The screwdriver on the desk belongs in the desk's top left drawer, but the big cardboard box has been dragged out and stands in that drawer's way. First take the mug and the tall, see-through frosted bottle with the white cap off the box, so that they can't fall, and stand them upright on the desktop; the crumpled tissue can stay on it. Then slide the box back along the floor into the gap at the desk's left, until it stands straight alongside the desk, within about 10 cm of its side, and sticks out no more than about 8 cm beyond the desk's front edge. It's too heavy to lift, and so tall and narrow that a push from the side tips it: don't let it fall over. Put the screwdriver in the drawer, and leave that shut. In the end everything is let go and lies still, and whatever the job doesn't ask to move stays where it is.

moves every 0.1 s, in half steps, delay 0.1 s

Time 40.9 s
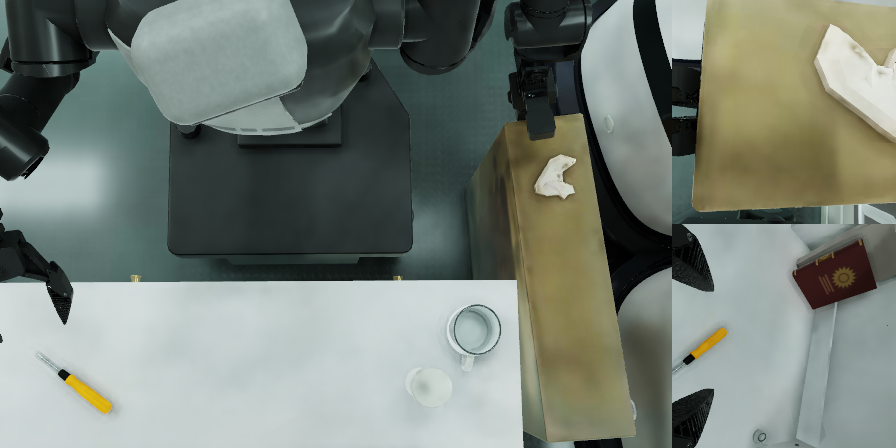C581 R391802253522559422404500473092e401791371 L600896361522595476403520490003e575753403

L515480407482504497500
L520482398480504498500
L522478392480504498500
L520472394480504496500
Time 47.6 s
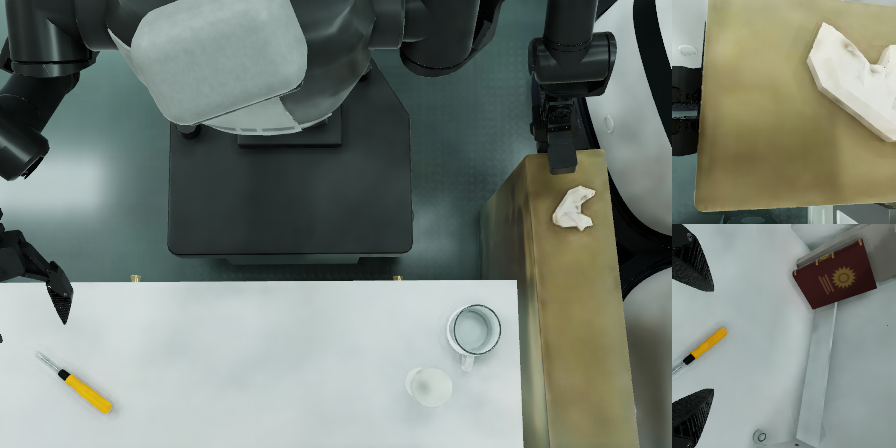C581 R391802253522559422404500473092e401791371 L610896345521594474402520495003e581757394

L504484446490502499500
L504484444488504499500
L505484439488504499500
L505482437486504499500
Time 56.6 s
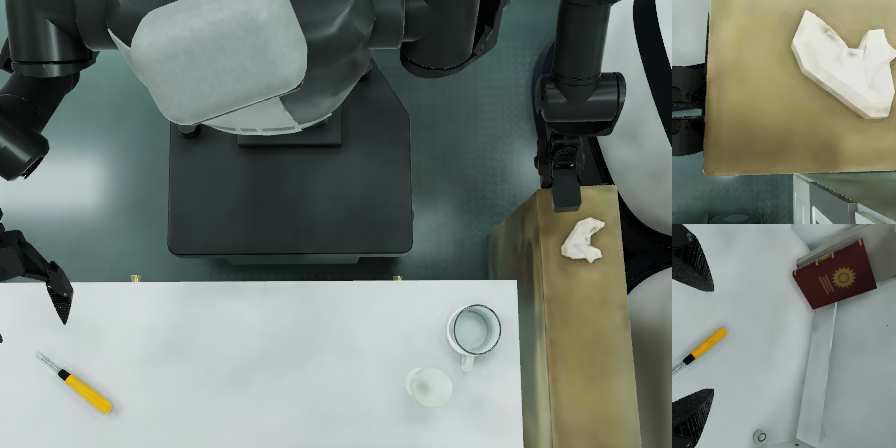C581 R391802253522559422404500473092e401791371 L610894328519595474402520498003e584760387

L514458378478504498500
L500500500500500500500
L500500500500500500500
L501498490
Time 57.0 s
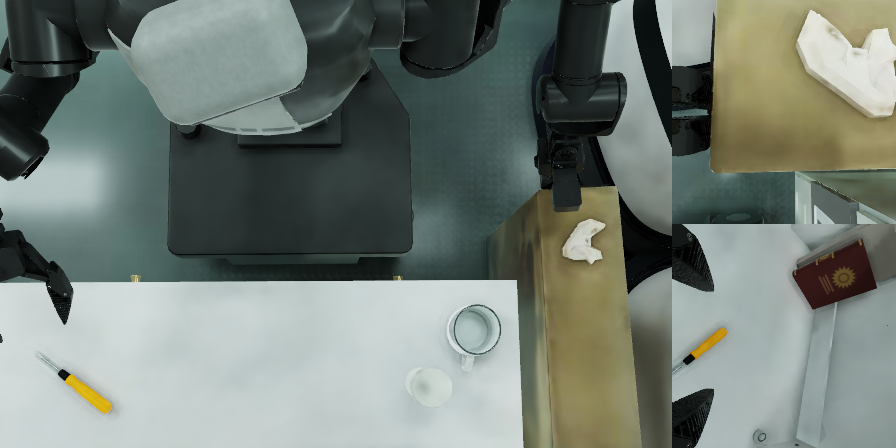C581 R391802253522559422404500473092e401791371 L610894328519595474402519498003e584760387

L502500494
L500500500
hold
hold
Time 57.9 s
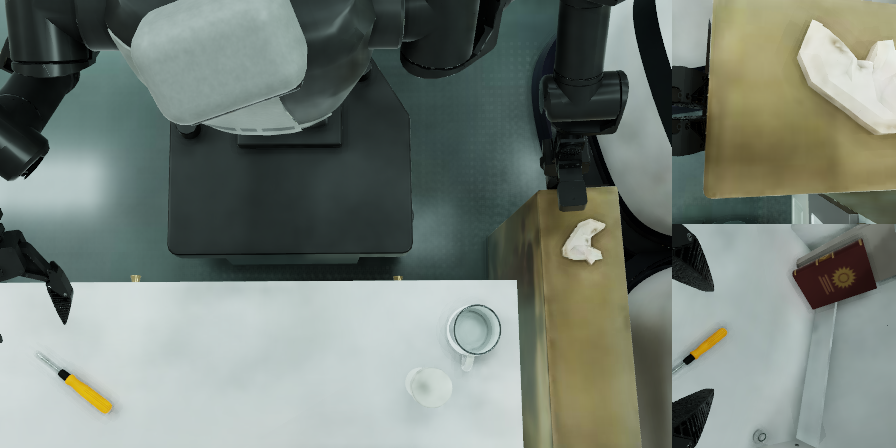C581 R391802253522559422404500473092e401791371 L614897328520594473402520498003e584762386

L507512491498500498500
L500504478
L499500468496500500500
L499494462494502500500
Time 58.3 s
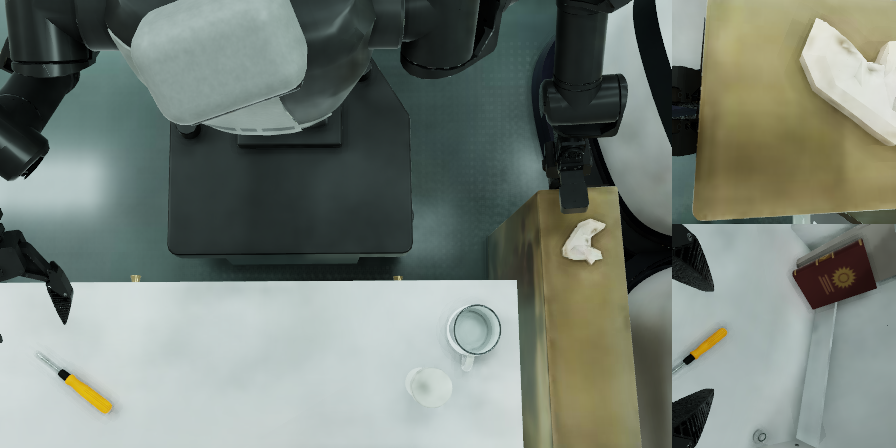C581 R391802253522559422404500473092e401791371 L615899327521594474402521497003e583764384

L500486452490502501500
L500480444488502501500
L499480434486502501500
L500480422484504499500
L502480418484504499500
L502476418484504499500
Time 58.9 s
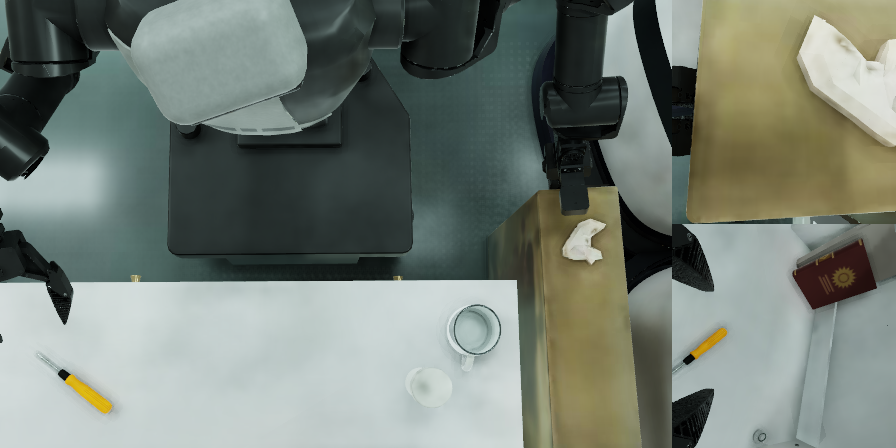C581 R391802253522559422404500473092e401791371 L615899327521594474402521497003e583764384

L499466416482504499500
L499462414482504499500
L501464408482504499500
L508466403480504500500
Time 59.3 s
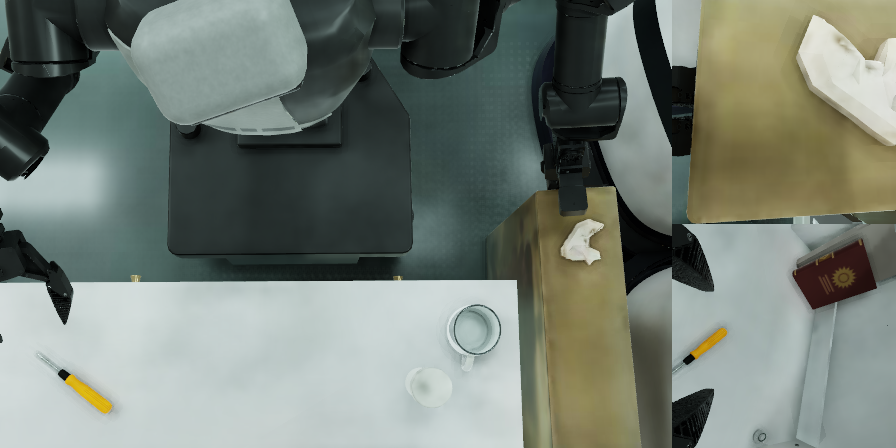C581 R391802253522559422404500473092e401791371 L614899327520595474402520498003e583764384

L512468399480504498500
L512466397478504498500
L512460395478504498500
L514454374476504496500e509504481
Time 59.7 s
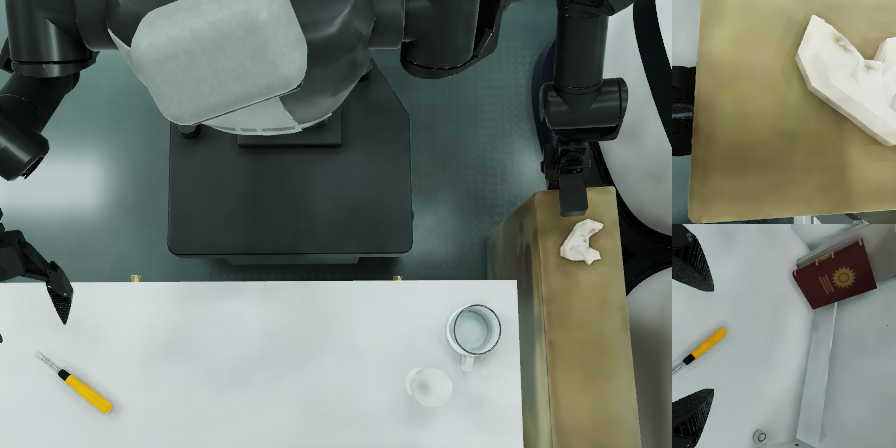C581 R391802253522559422404500473092e401791371 L614899327519595475402520498003e583764383

L513456383478504498500
L515454382478504498500
L515454382476504498500
L515454382478504496500
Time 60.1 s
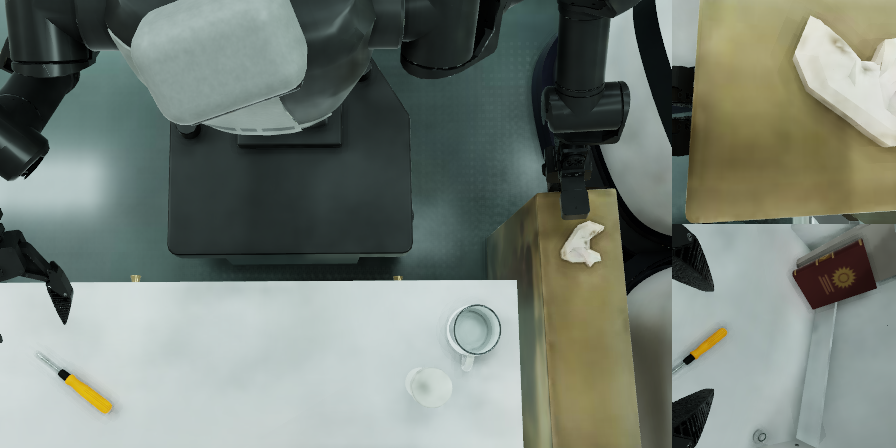C581 R391802253522559422404500473092e401791371 L615898325519595475402519498003e584764382

L513460383478504496500
L513462383478506498500
L511460385478506498500
L513462387478504498500
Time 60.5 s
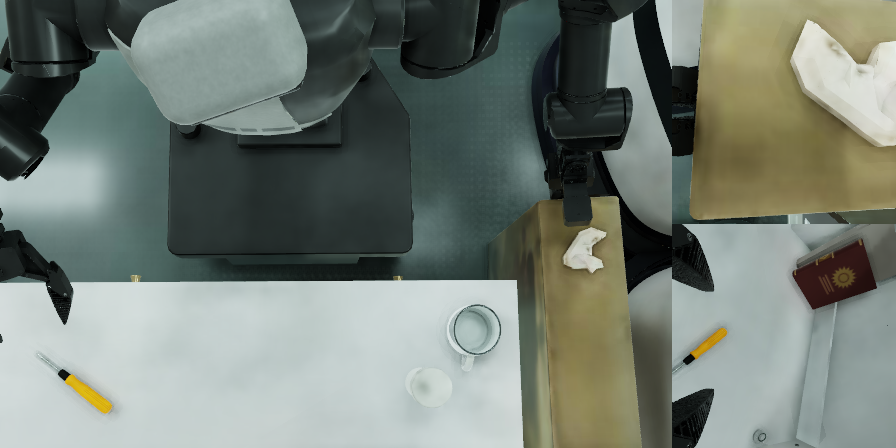C581 R391802253522559422404500473092e401791371 L616897321519595474402519498003e584765381

L511462391480504498500
L510464393480504498500
L512460373478504498500e508508471
L511458383480506498500
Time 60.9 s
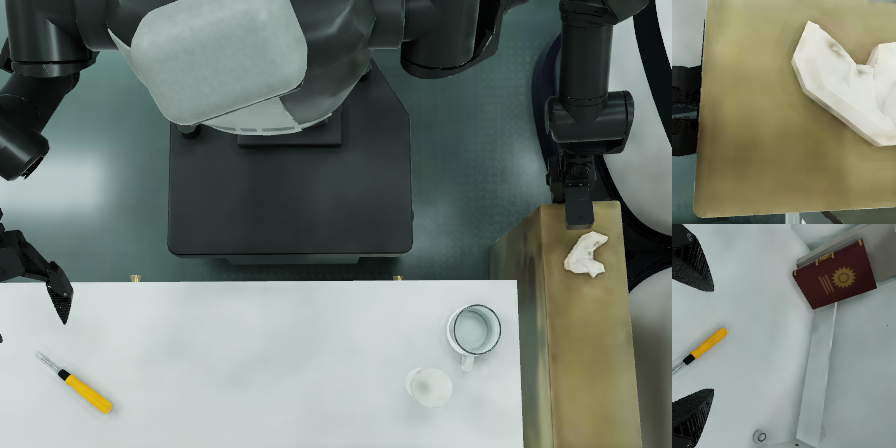C581 R391802253522559422404500473092e401791371 L616898320519595475402519498003e585765380

L509452385478506498500
L509456387478504498500
L507462391480504498500
L511464389480504498500
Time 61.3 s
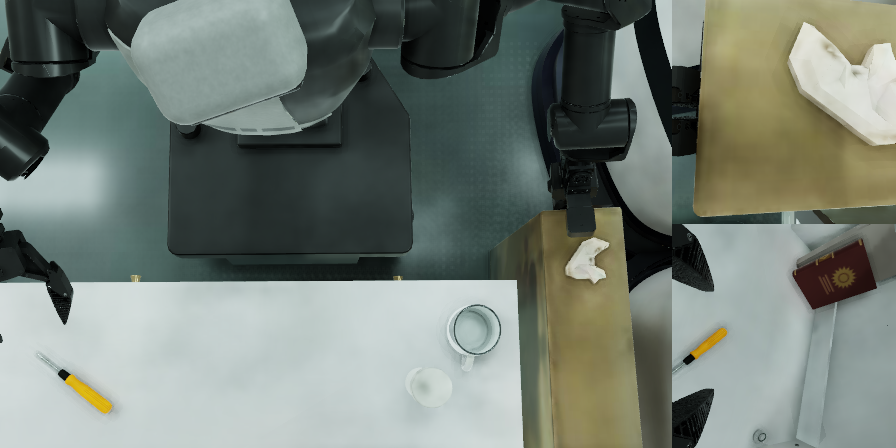C581 R391802253522559422404500473092e401791371 L616897316519595474402519498003e585765378

L511462391480504498500
L510458375476504498500e506508473
L509456383478504496500
L509450363474504496500e508504477
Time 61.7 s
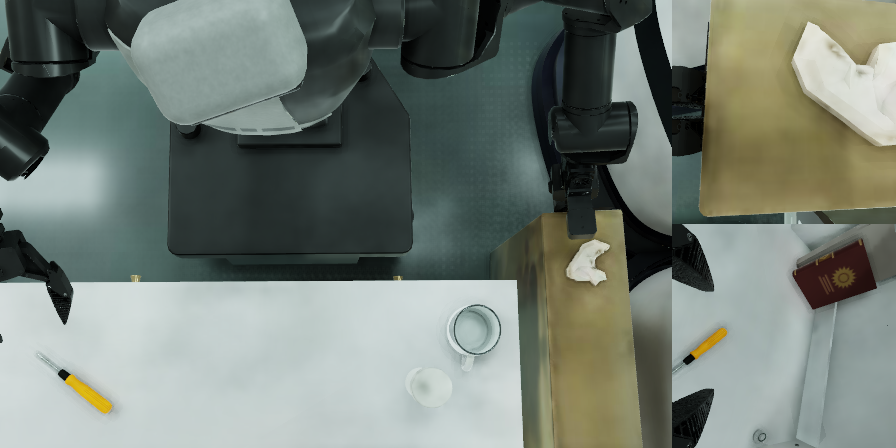C581 R391802253522559422404500473092e401791371 L617897316519595475402520498003e585766378

L507454381476504498500e508502479
L510442317464506497500e509510465
L510456373478504496500
L510452347470506496500e505512467
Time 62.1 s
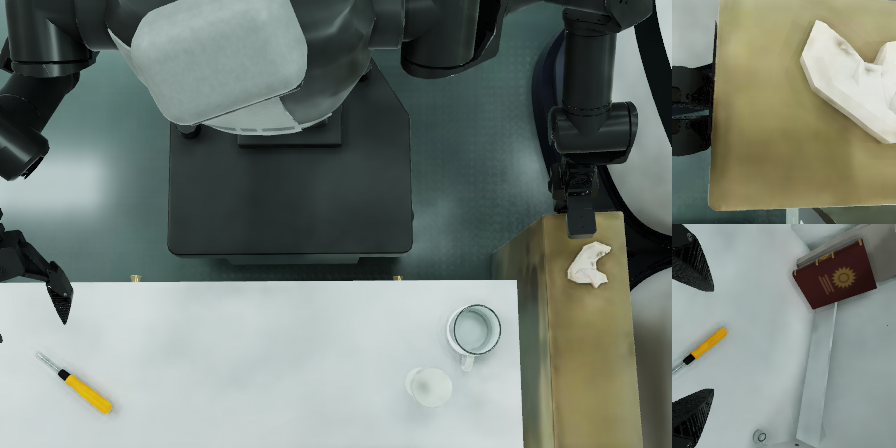C581 R391802253522559422404500473092e401791371 L616897315519595475402519498003e586766378

L510458377476506498500
L513452332468506497500e507512463
L512458375476504496500
L515452330468506497500e507514461
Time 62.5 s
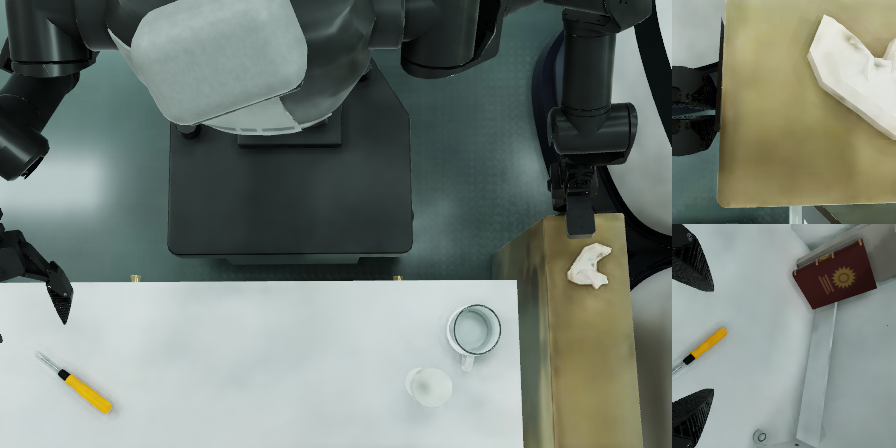C581 R391802253522559422404500473092e401791371 L616897314519595475402519498003e585766377

L512460373476504496500
L514454328468506497500e507516457
L512460371476504496500
L514454324466506497500e506514455
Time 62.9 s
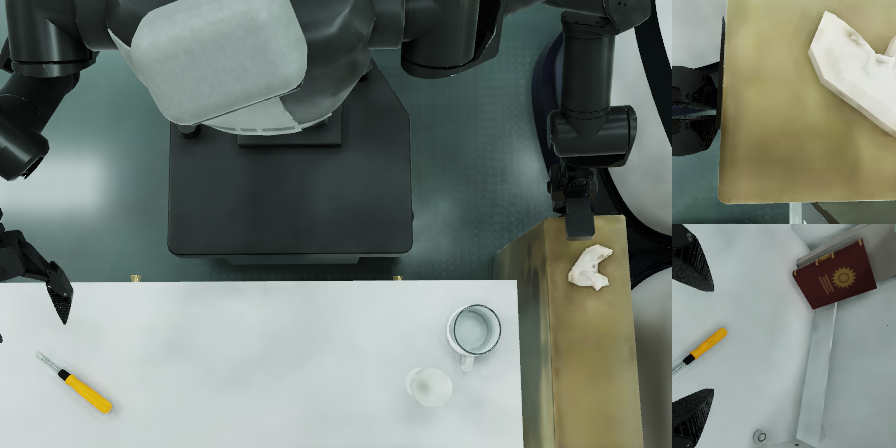C581 R391802253522559422404500473092e401791371 L616897313519595476402520498003e585766377

L510458369476504498500
L500500500500500500500
L500500500500500500500
L504488448488502499500
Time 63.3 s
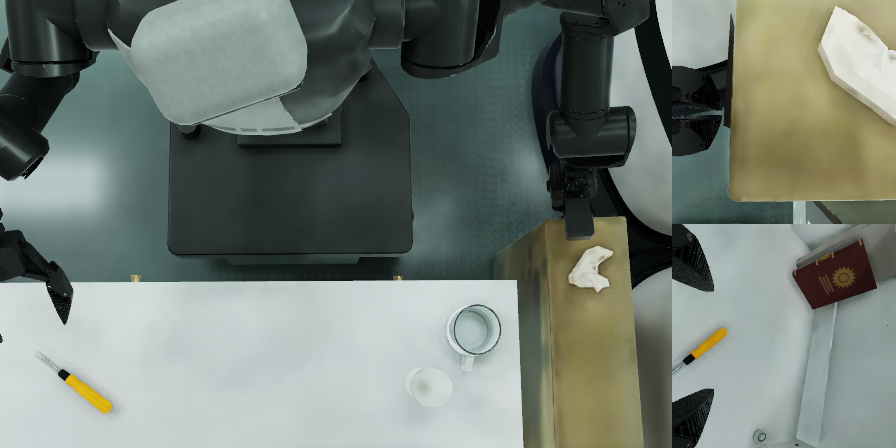C581 R391802253522559422404500473092e401791371 L616898317519596479402519498003e585767377

L505490463492502499500
L502498498
L502498496
L502498496
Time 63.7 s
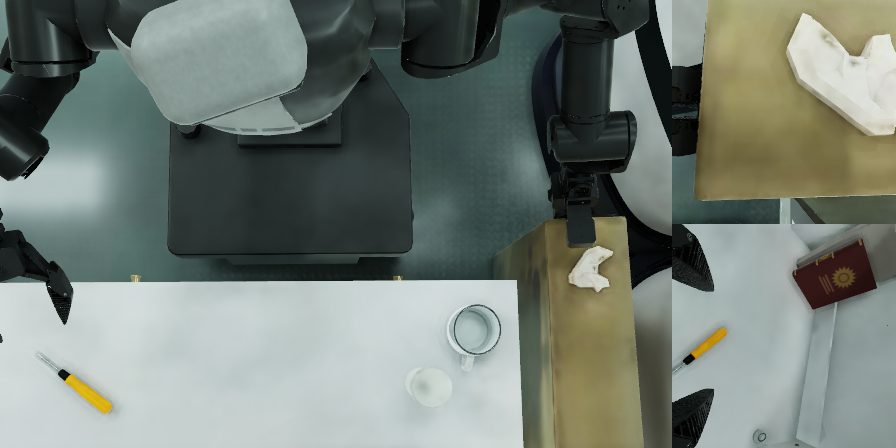C581 R391802253522559422404500473092e401791371 L616897313519595475402519499003e585767376

L501494486496500498500
L502492472492502499500
L503492464490504497500
L503486456488502499500
L500478446488502499500
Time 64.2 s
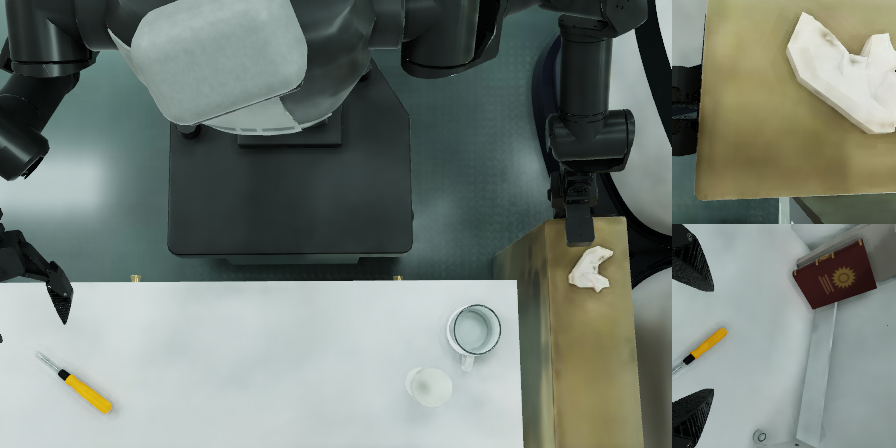C581 R391802253522559422404500473092e401791371 L616897313520594474402521499003e585768376

L501474436486502499500
L500472426484502499500
L502474422484504499500
L502476420484504499500
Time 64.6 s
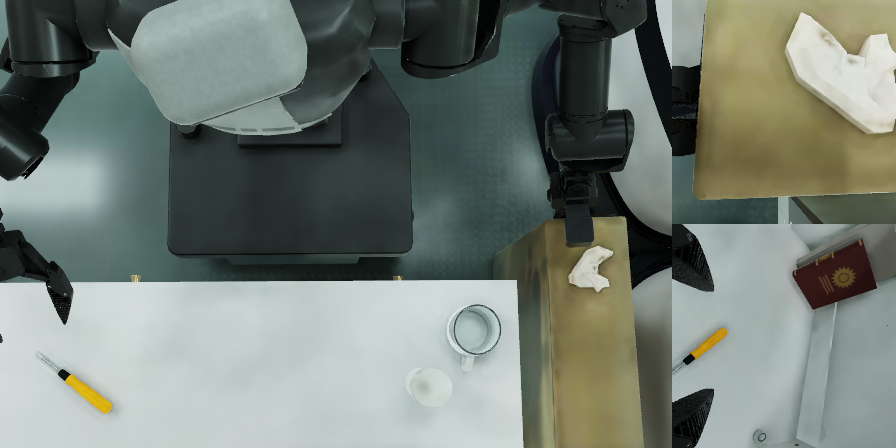C581 R391802253522559422404500473092e401791371 L616897312520594474402521499003e584768376

L502472420482504499500
L500464418482504499500
L500460418482504499500
L501462414480504500500
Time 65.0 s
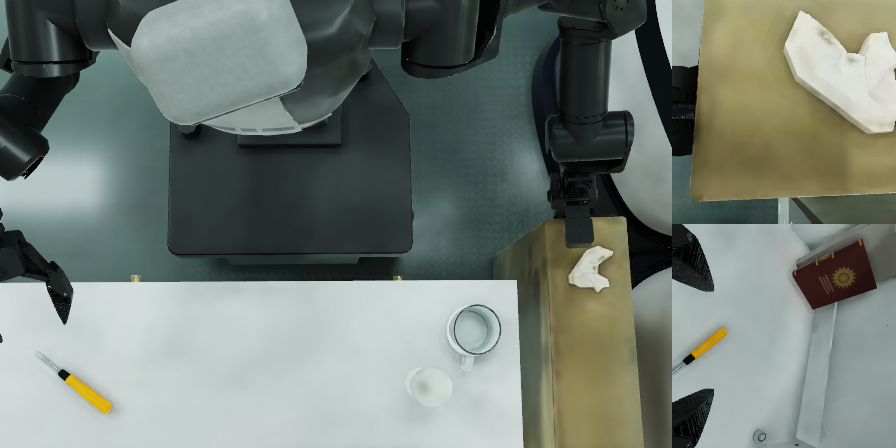C581 R391802253522559422404500473092e401791371 L616897312520595474402520499003e584768376

L507464411480504500500
L511466409480502498500
L511464407480502498500
L509458407480504498500e505500490
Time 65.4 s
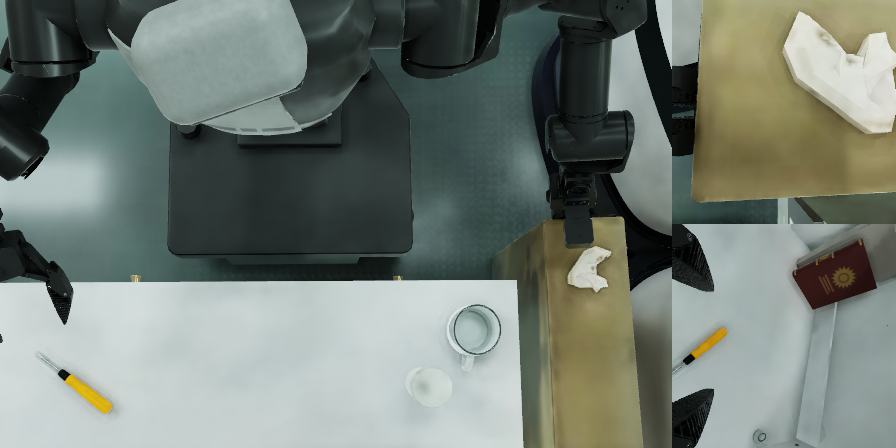C581 R391802253522559422404500473092e401791371 L615897312519595474402519499003e584768377

L510456401480502498500e507500485
L514450350470504496500e506510471
L514464393480504496500e504508478
L519450334468504497500e505514463
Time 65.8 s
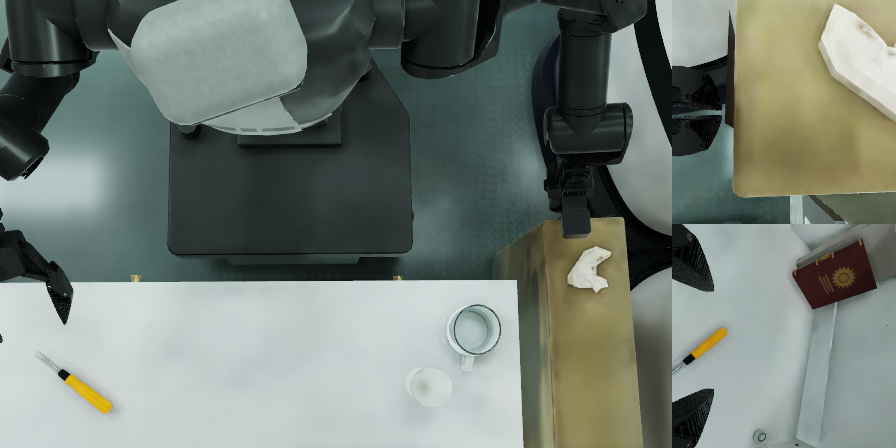C581 R391802253522559422404500473092e401791371 L615897312519595473402519499003e584767378

L515458384478502498500
L518452352470504496500e506510469
L515460390478504496500
L519452358472504496500e508508471
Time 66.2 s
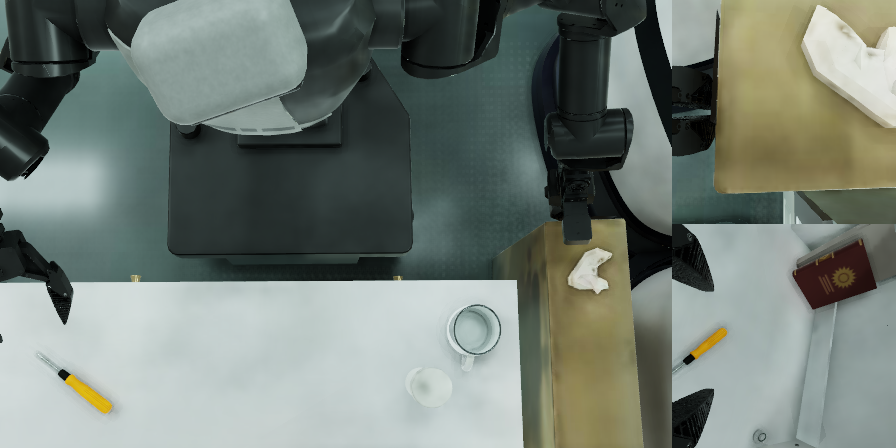C581 R391802253522559422404500473092e401791371 L615897312519595474402519499003e584768377

L516458392480502496500
L518450352472504496500e507508467
L515460390478504496500
L520454352472504496500e507508465
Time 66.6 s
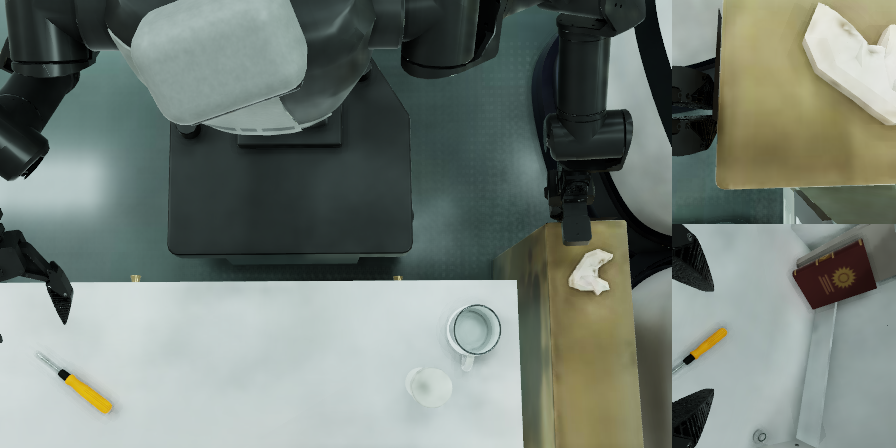C581 R391802253522559422404500473092e401791371 L615897311519595474402519499003e584768377

L515460390478504498500
L518454350472504496500e509510463
L515462388480502496500
L519458354472504496500e507512461
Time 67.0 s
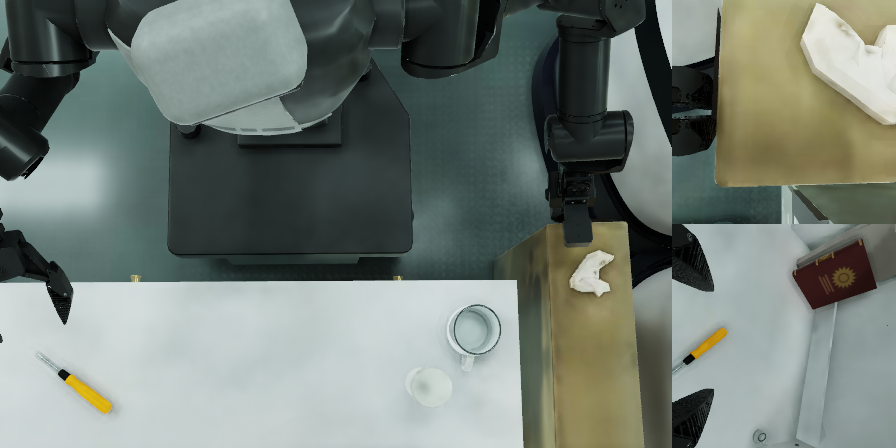C581 R391802253522559422404500473092e401791371 L615897310519595474402519499003e584768376

L515462388478504496500
L518456348470504496500e509510461
L513464389478504496500
L518458346470504496500e509510459
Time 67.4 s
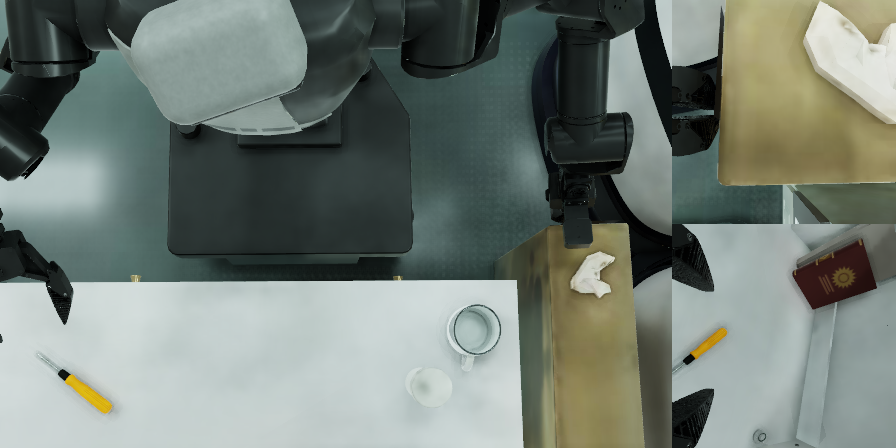C581 R391802253522559422404500473092e401791371 L616897310519595474402520499003e584769376

L513464387478502498500e510504469
L516458344470504496500e511510457
L513462385478504496500
L516458344470506496500e507512459
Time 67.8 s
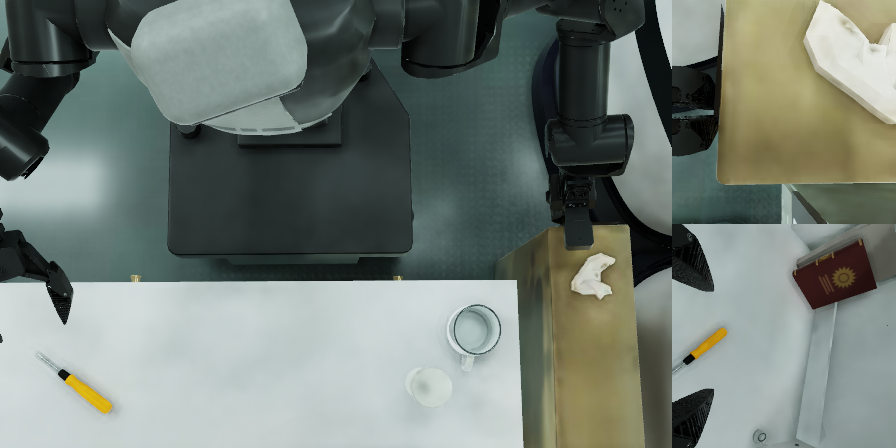C581 R391802253522559422404500473092e401791371 L616897309519595474402520499003e584769375

L511462387478504498500
L500500500500500500500
L500500500500500500500
L500496478494500500500
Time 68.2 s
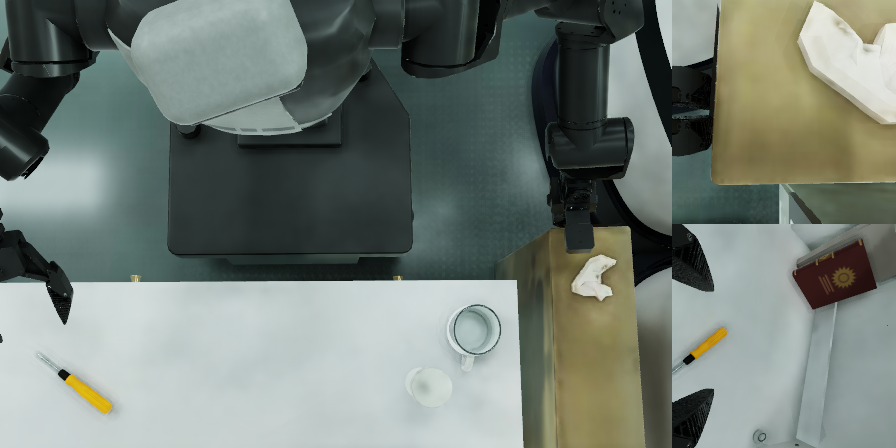C581 R391802253522559422404500473092e401791371 L616898310519595475402519499003e584770374

L501496486
hold
hold
hold
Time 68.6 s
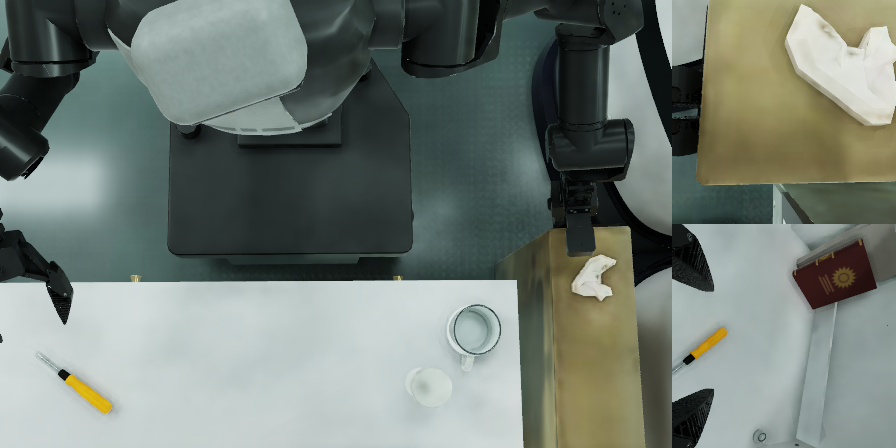C581 R391802253522559422404500473092e401791371 L616897308519595474402519499003e584770374

L501490482496502498500
L499484466492504497500
L500484454490504497500
L502484444488504499500
L501480436486504499500
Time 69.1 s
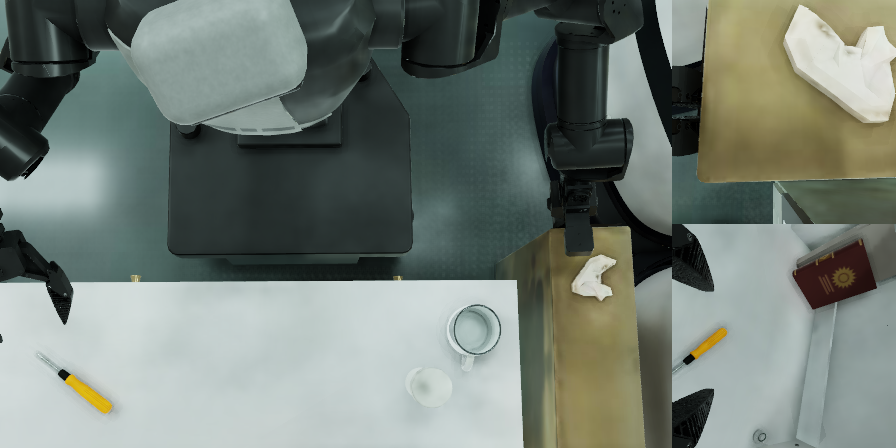C581 R391802253522559422404500473092e401791371 L616897308520594473402520500003e584770374

L498472428484504499500
L498466426484504499500
L500468420484504499500
L499468414482504499500
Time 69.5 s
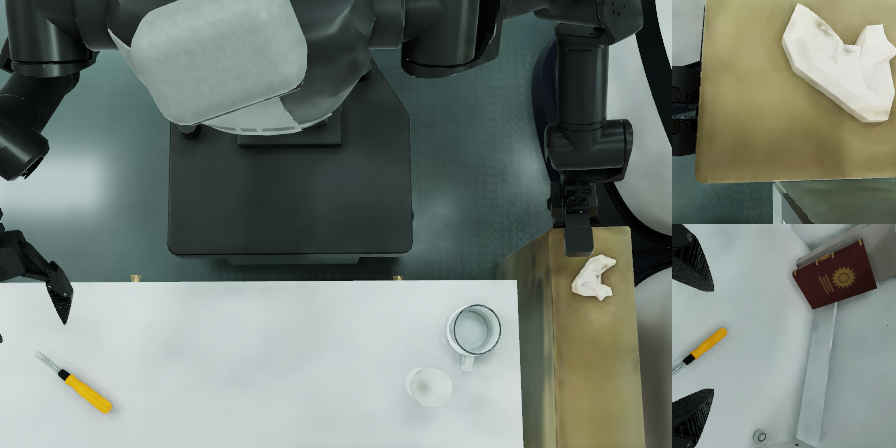C581 R391802253522559422404500473092e401791371 L616897308520594473402520500003e584770374

L501468410482504499500
L499462406480504500500
L498454404480504500500
L496450400478504500500
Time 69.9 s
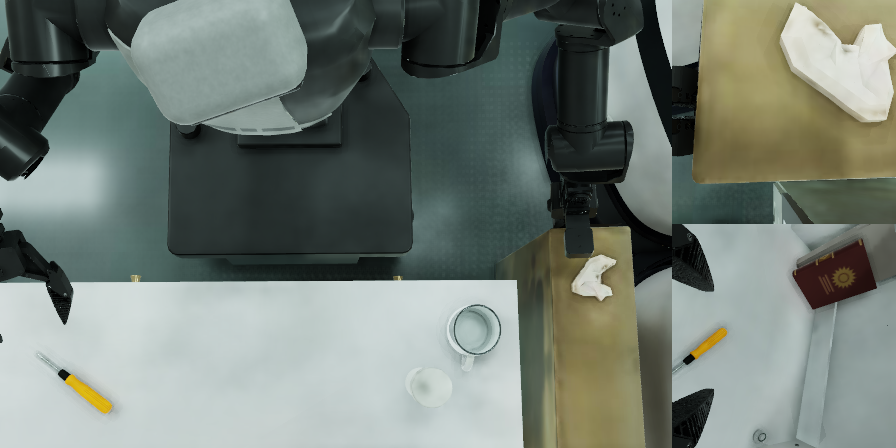C581 R391802253522559422404500473092e401791371 L616897308519595474402520500003e584770374

L498450396478504498500
L506450395480504496500
L510454395480502496500
L510458393480502498500
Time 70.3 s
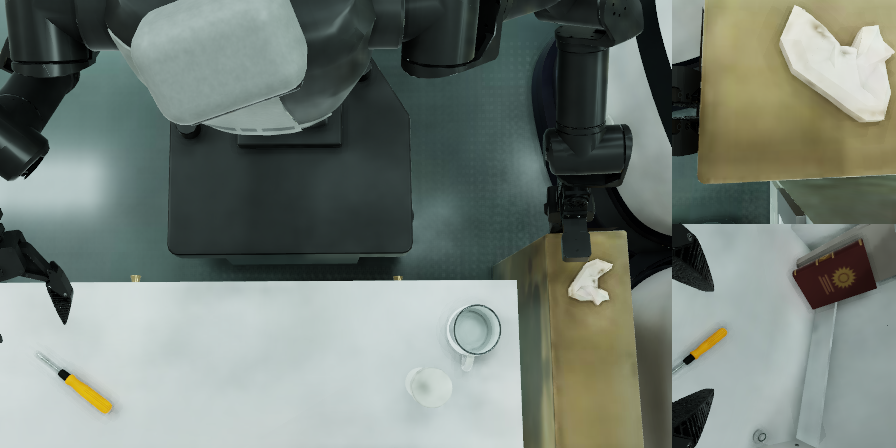C581 R391802253522559422404500473092e401791371 L614896305519595473402519500003e584770373

L507456389478504498500
L505456389480504498500
L506458393480504498500
L508462393480502496500
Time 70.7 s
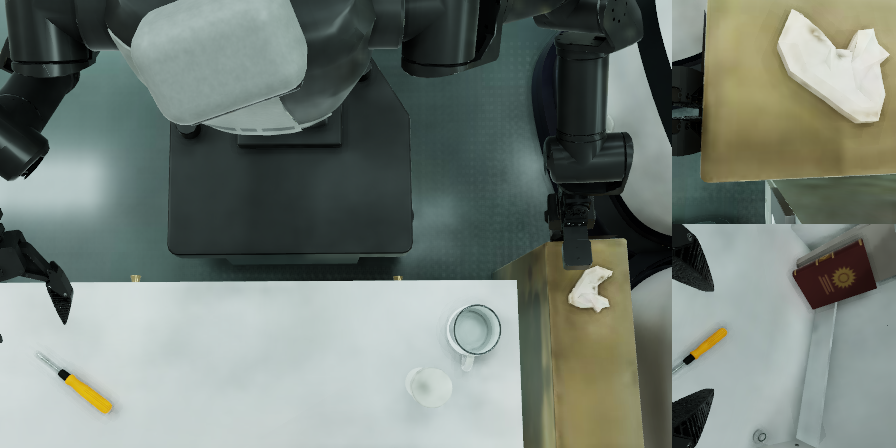C581 R391802253522559422404500473092e401791371 L614895301518594473402519500003e584771371

L506462397480502496500
L505454385478504496500e502508474
L501454392480504498500
L501446363476504498500e505508467
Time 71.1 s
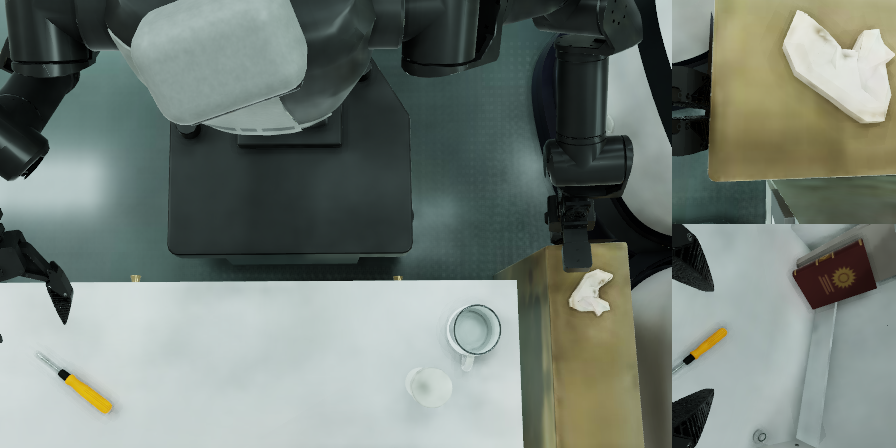C581 R391802253522559422404500473092e401791371 L614895300519595474402520499003e584771371

L500450380478504498500e504506472
L498448376476504498500
L498440328468506499500e505512457
L500452376476504498500
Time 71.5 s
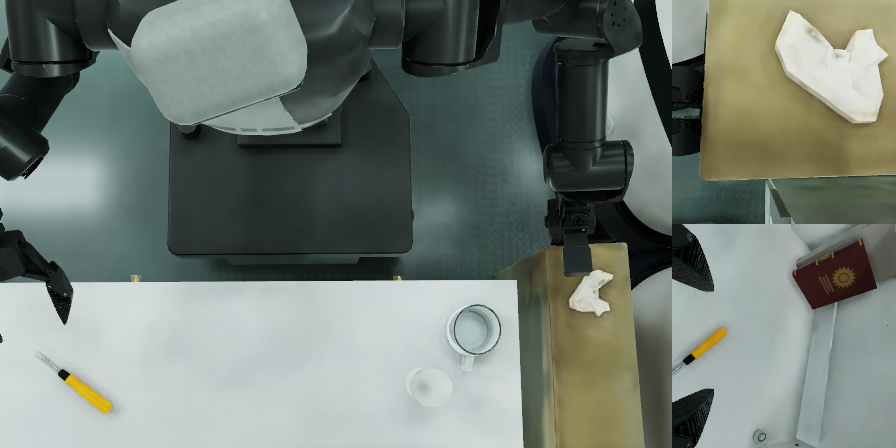C581 R391802253522559422404500473092e401791371 L614896304520595477402520499003e584772370

L501444331468506499500e505510459
L500454374476504498500
L499446338468506499500e505510459
L500452376476504498500
